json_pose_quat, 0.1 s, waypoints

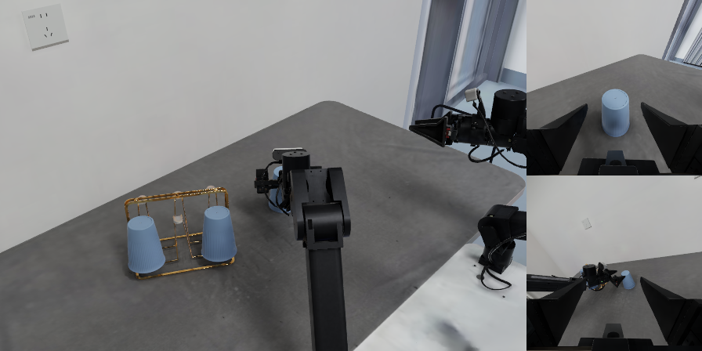R 218 -232 315, 92 39 -10, 34 -88 -34, 90. L 486 -97 125, 74 -58 -35, -62 -78 -1, 90. Camera -265 710 859, 60 -58 -56, -70 -71 -1
{"right": {"position": [0.218, -0.232, 0.315], "rotation": [0.245, -0.741, -0.022, -0.625], "gripper": 0.090}, "left": {"position": [0.486, -0.097, 0.125], "rotation": [0.184, 0.775, -0.272, 0.540], "gripper": 0.090}}

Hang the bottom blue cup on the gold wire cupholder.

{"left": {"position": [0.498, -0.109, 0.110], "rotation": [0.185, 0.777, -0.269, 0.538]}}
